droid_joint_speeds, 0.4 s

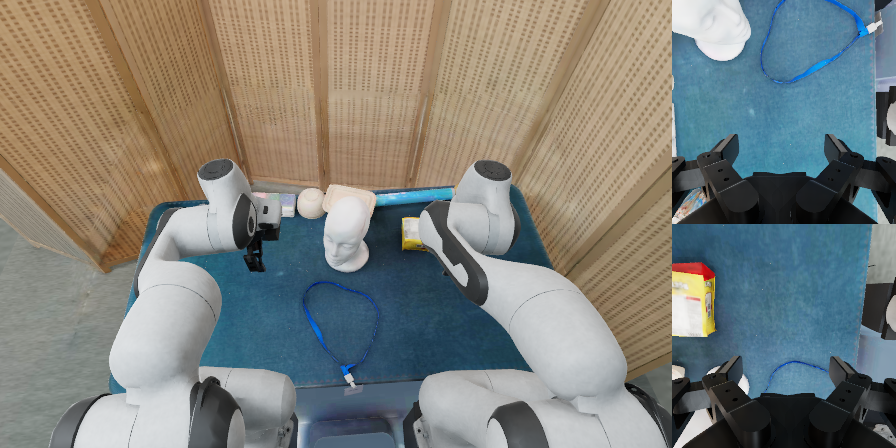R joints 2 -35 -1 -152 5 117 43, 351 -228 295, 0 7 -100, -100 -2 0, 85. L joints -2 -35 4 -152 -6 118 49, 359 233 295, 1 -13 -99, -100 1 -2, 85. Camera -176 32 1198, 57 1 -82, 1 -100 -1

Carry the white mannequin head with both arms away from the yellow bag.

[0.15, 0.38, -0.15, 0.08, 0.40, 0.31, -0.20, 0.00, -0.20, 0.44, 0.29, 0.09, -0.52, 0.27, 0.40, 0.00]
